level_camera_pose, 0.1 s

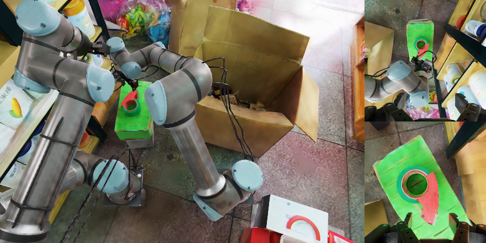R -276 996 732, 0 100 0, -87 0 50, 67. L -303 573 563, -1 86 52, -100 -1 1, 88. Camera 1421, 2 89 46, 100 -2 0
R431749433500600500413500550067 L424643391499586552400499501088

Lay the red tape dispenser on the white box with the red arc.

R430751433500600500414500551068
